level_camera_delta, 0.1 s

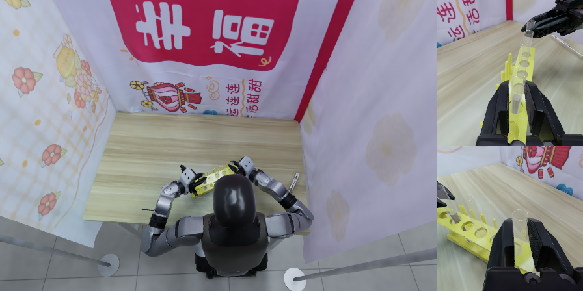R 44 990 476, -75 28 60, 63 1 78, 14. L -70 992 423, 75 34 56, 61 -2 -80, 15. Camera 1137, -1 87 50, 100 1 0

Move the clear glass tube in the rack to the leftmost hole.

R496505497500498501486 L500500500500500500492
